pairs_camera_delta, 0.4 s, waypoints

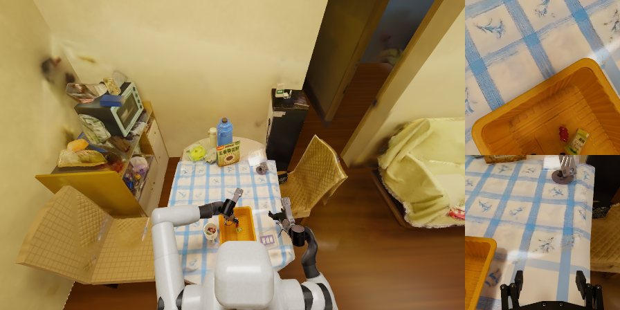R 262 339 1169, -19 -18 97, 98 -13 17, 71. L -5 405 1212, 8 51 85, 92 29 -26, 32. Camera 1254, 1 -68 -74

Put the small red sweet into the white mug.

R: position x=+0 y=+0 z=+0 rotation rx=+0.0 ry=+0.1 rz=-0.1 | L: position x=+31 y=+9 z=+13 rotation rx=-4.3 ry=-5.3 rz=-2.8 grip=-2
